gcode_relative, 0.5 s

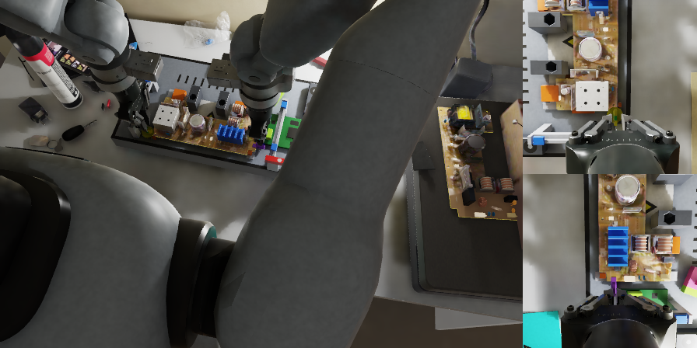R 371 -134 88, 0 0 -100, 100 -6 0, 5. L 363 121 98, 0 -2 -100, -100 5 0, 16. Camera -36 -206 865, 39 7 -92, 17 -99 0

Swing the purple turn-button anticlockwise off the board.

T1 G91 G1 X0.0 Y0.0 Z0.0 A0.0 B0.0 C0.0 S0.0
T2 G91 G1 X1.1 Y0.0 Z5.8 A0.2 B-0.4 C-22.7 S16.3
